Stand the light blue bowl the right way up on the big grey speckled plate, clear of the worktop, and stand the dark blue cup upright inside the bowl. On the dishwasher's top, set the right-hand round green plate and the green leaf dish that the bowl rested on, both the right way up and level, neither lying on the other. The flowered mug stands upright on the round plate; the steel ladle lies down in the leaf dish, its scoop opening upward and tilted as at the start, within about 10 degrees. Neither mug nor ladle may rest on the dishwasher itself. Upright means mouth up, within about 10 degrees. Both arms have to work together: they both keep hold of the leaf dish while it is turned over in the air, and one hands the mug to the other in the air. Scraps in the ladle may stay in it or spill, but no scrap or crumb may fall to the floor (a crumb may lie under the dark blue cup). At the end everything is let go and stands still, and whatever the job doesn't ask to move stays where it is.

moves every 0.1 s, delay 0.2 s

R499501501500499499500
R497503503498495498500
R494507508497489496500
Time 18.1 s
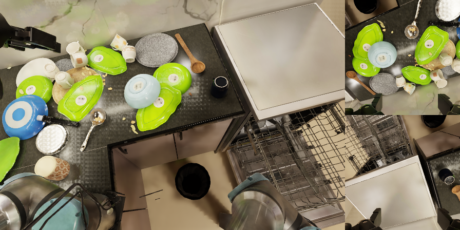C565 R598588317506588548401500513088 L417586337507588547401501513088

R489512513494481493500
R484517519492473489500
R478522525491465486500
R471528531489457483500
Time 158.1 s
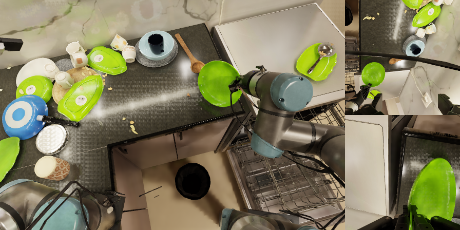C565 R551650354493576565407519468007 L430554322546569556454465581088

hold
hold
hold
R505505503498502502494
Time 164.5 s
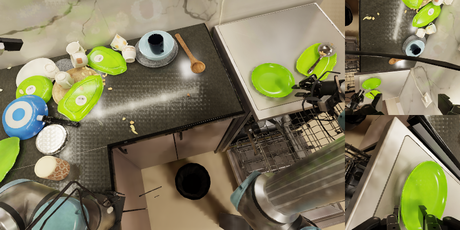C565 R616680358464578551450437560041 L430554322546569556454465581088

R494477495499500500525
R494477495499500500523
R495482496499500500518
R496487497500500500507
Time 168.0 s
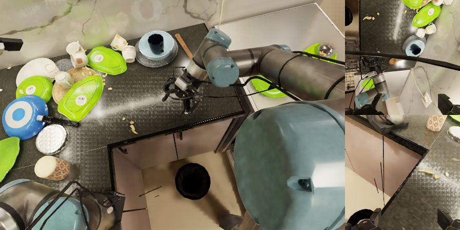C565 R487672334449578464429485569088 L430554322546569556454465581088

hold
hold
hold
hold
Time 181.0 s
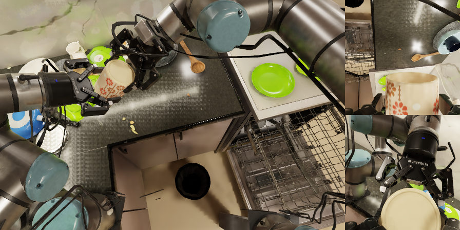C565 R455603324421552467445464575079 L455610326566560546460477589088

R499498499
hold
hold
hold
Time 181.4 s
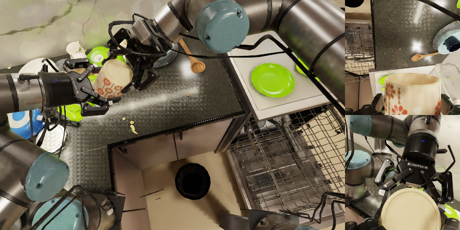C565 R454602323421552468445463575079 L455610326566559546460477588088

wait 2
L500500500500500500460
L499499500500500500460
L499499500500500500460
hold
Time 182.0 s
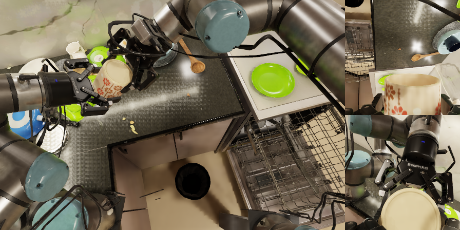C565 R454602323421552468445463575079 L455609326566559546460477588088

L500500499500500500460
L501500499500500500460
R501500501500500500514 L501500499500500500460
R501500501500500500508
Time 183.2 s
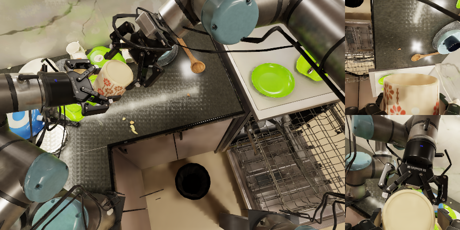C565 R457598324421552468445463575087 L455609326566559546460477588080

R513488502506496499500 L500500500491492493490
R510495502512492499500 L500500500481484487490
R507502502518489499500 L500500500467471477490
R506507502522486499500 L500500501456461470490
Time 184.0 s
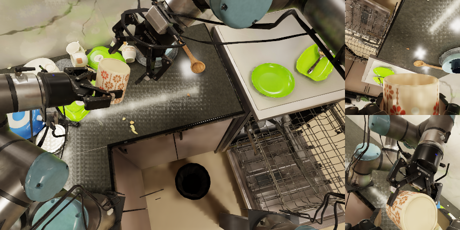C565 R462595325425558469437451560087 L455609326566559546434518573080

R503512502526484498500 L500500500435442455490
R503512502526484499500 L500500500434441454490
R503512502526484499500 L500500500432439453490
R503512501526484499500 L500500500430437452490
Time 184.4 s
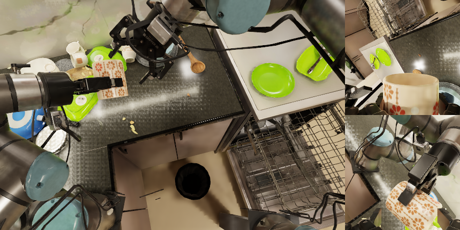C565 R463597325429565473430441540087 L455609326566559546427565522080

R504512501526484499500 L499500500429436451490
R504512502526485499500 L500500500427435450490
R504511502526485499500 L500500500429437451490
R503511502526485499500 L500500500430438452490
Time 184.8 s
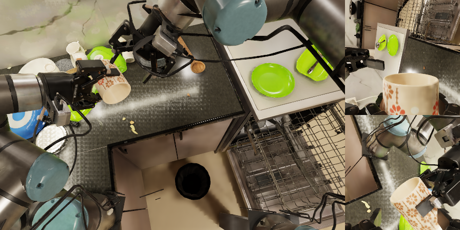C565 R464600326433571479426435517087 L455609326566559546455580461080

R503511502526484498500 L500500500436443456490
R503511502526484498500 L500500500441448459490
R501511501520488499500 L500500500454460469490
R499510500513492499500 L500500500468471478490
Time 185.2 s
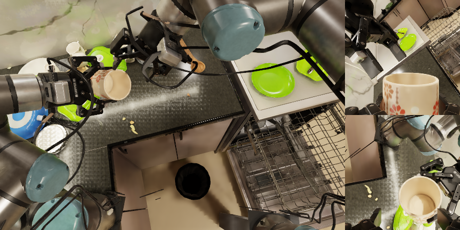C565 R465603327435575486425434493087 L455609326566559546505558419080

R497509500507495499500 L500500500481483487490
R495509499504498499500 L500500500490491493490
R495508499 L500500500495496497490
R495508499 L500500500498498498490
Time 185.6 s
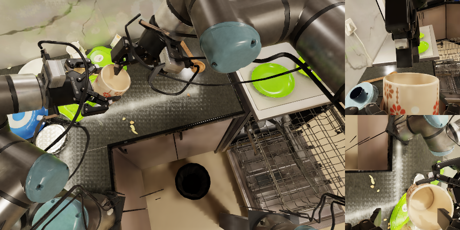C565 R465605327437577491426437478087 L455609326566559546537527411080

R495507499
R496507499
R496506499
R497506499
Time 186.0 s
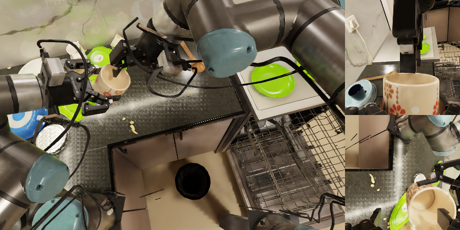C565 R464606327437577492426437477087 L455609326566559546541523412080

R497506499
R497506499
R497505499
R497505500
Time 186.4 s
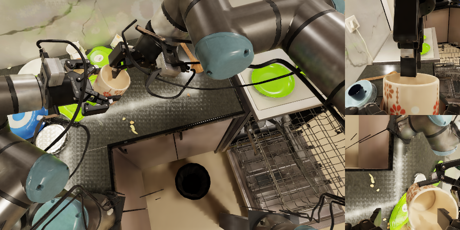C565 R463607327437577492426437476087 L455609326567559546541523412080

R497505500
R497505500
R497505499
R497505499
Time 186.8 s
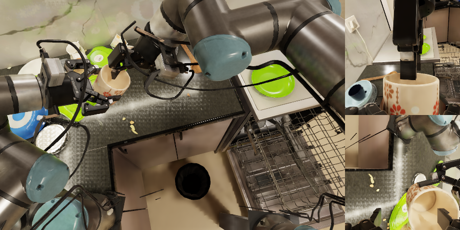C565 R462608327437577492426437476087 L455609326567559546541523412080

R497505499
R498505499
R498504500
R499503500
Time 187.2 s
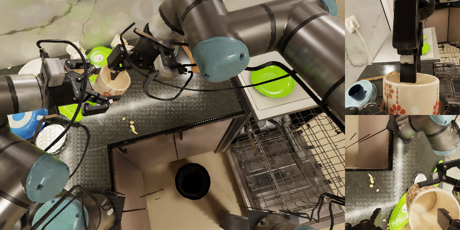C565 R462609326437577492426437476087 L455609326567559546541523412080

R499503500
R500502500
R500502500
hold
hold
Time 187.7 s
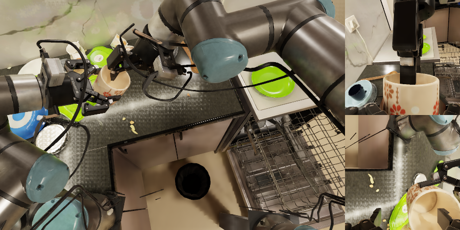C565 R461609326437577492426437477087 L455609326567559546541523412080

hold
hold
hold
R500499500500500501460
R500499500500500501460
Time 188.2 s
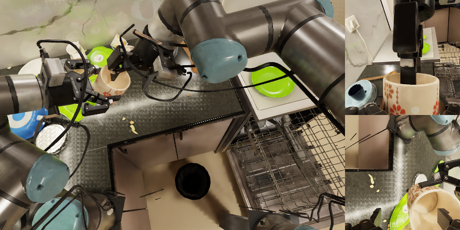C565 R461610326437578492426437477087 L455609326567559546541523412080

R500499500500500501460
hold
R501499500500500500460
R501499500500500500460
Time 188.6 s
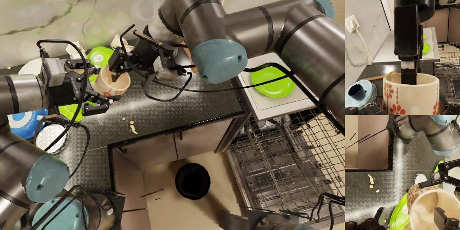C565 R461610326437577492426437477071 L455609326567559546541523412080

R500499500500500500460
R500499499500500500460
R500500500500500500460
R500500500500500500469
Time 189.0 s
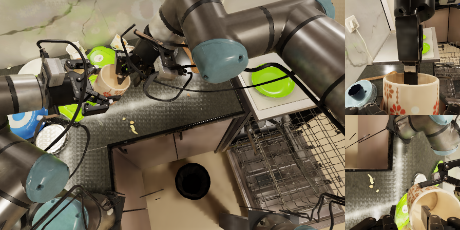C565 R461610326437577492426437477037 L455609326567559546541523412080

R500500500500500500484
R501501500500500499492
R501501500500500499492
R501501500500500499492
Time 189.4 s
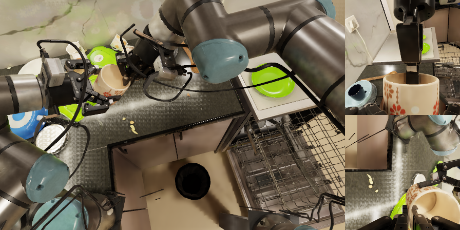C565 R461609326436577492426436477008 L455609326567559546540523412080

L499500500500500501514
L499500500500500501508
L499500500500500501508
L499500500500500500508
L499500500500500500508
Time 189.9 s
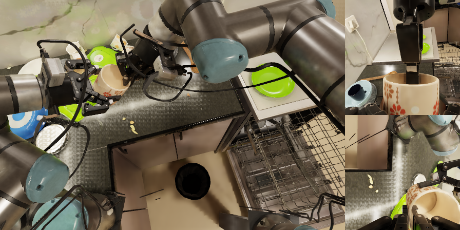C565 R461609326437577492426437477008 L455609326567559546540523412080

hold
hold
hold
hold
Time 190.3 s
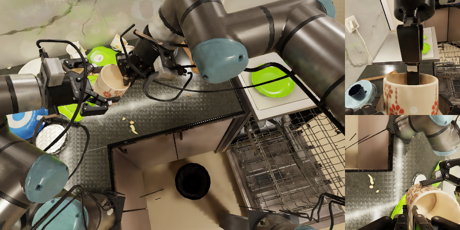C565 R461609326437577492426437477008 L455609326567559546540524412087

R510510509
R529527522
R539535528
R535532524
R525523516
R514514508
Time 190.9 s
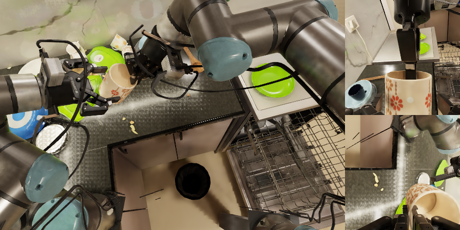C565 R466614330437577492426437477008 L455609326567559546540523412088

R507508503
R503504501
R501503500
R501501500
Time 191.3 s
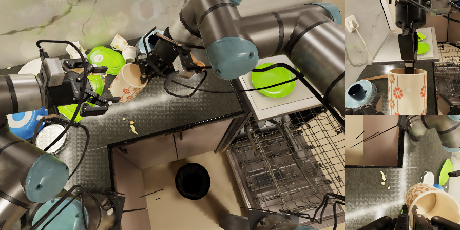C565 R471618333437577492426437477008 L455609326567559546540523412088

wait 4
R511506511500502498493
R545524540500509492493
R598548578499519483493
R593545573499518484493
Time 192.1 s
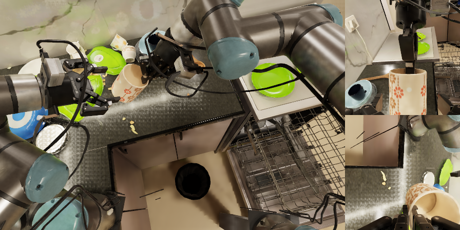C565 R472619334437577492425437477008 L455609326566559546540523412088

R576536558499515487493
R619551573498521481493
R597540556498517485493
R663562575496527476493
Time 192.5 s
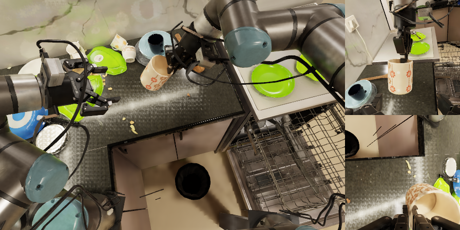C565 R492629350446584499416447488008 L455609326566559546540523412088

R634549557497522481493
R606537542497517485493
R653551542495524480493
R622539530496519484493
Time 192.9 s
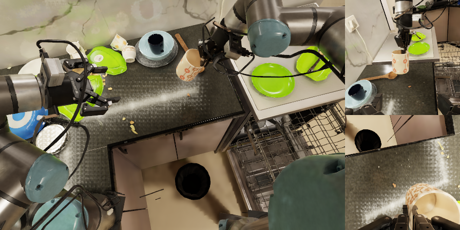C565 R522641365461592505408461505008 L455609326566559546540523412088

R599531523496515487493
R645543518494522482493
R615534512495517486493
R662545505492524480493
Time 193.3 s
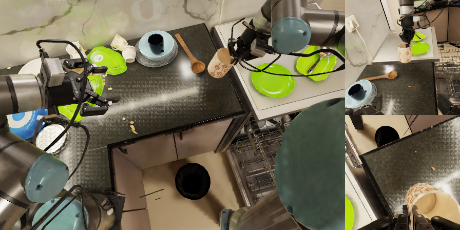C565 R551651373474596507406473521008 L455609326566559546540523412088

R627535501493519485493
R641537492492521483493
R603527491494515488493
R590523489495513489493
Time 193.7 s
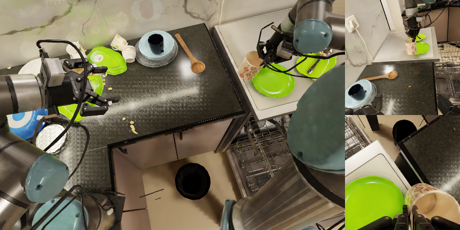C565 R583661376489599505408488538008 L455609326566559546540523412088

R560515492496509493493
R538509495498506495493
R522504497499503497493
R511501499
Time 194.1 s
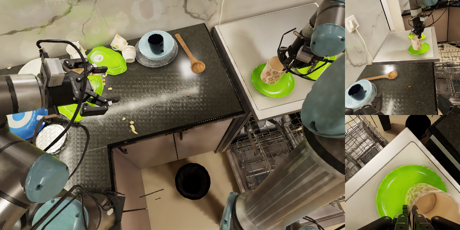C565 R605667373498600501413498548008 L455609326566559546540523412088

R506500500
R503500500
R502500501
hold
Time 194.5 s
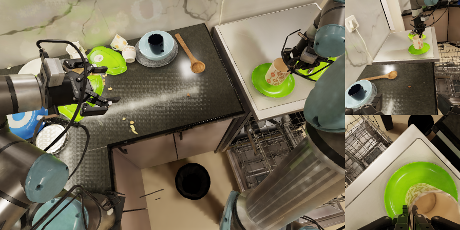C565 R609667373500600500413500550008 L455609326566559546540523412088

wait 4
R499506500
R499518500
R499524500
R499522499
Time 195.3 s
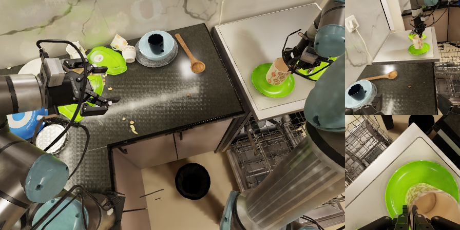C565 R610668373500600500414500550008 L455609326566559546540523412088

R499516499
R499509499
R499505499
R499503499
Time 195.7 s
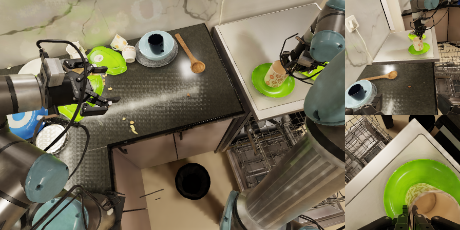C565 R610672373500600500414500550008 L455609326566559546540523412088

hold
hold
hold
hold
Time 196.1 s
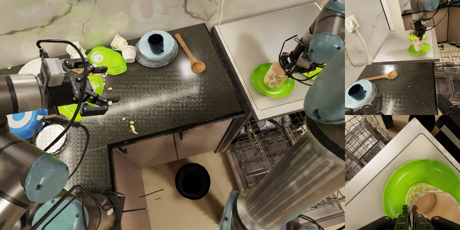C565 R610674373500600500414500550008 L455609326566559546540523412088

hold
hold
hold
R500498500
R500498501
R500498501
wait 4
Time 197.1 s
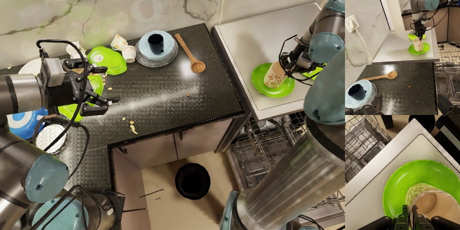C565 R610673373500600500413500550008 L455609326566559546540523412088

R500500499500500500540
R500500499500500500540
R500494499500500500540
R500488499500500500540
R500483499500500500540
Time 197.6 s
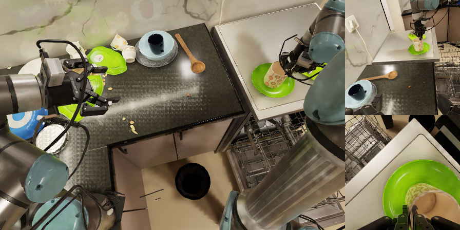C565 R610673373500600500413500550011 L455609326566559546540523412088

R501479500500500500540
R501478500500500500540
R501477500499500500540
R501476500499500500537
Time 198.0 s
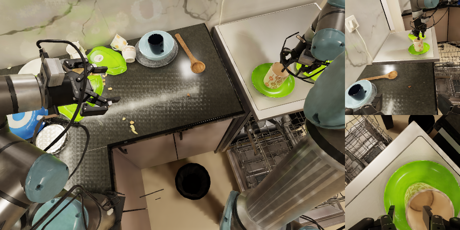C565 R609669373500600500413500550049 L455609326566559546540523412088

R500476500499500500526
R500475500500500500511
R500475500
R500475500
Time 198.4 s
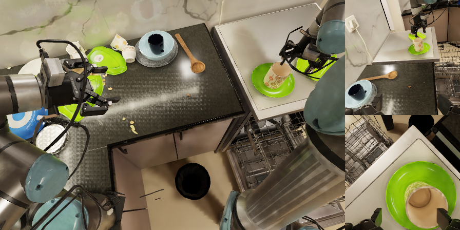C565 R610664373500600500413500550087 L455609326566559546540523412088

R500475500
R500475500
R500481500
R500487500
